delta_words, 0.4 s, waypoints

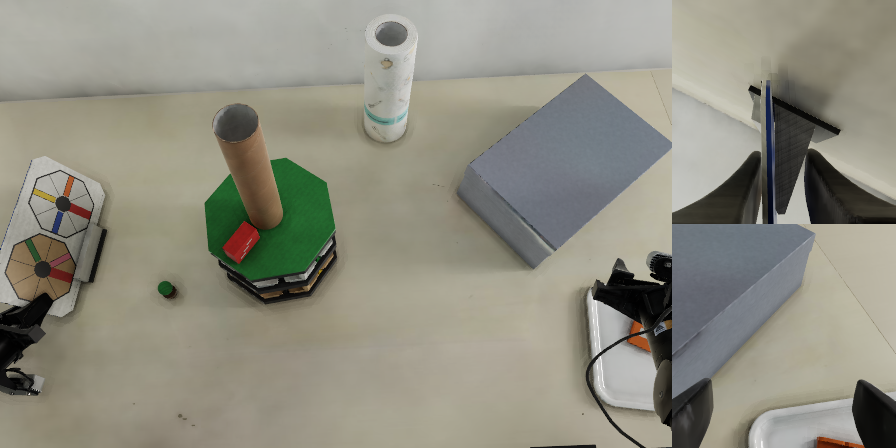R 427 692 211, 30 60 74, 95 -11 -30, 80. L -495 813 205, 30 47 83, -88 46 5, 23. Camera 865, -1 92 39, 100 2 0

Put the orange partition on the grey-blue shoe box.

R right 70 down 82 near 47 tipnear 8 cw 7 tipleft 3 close 1 L left 12 up 27 near 34 ccw 1 tipleft 1 open 1
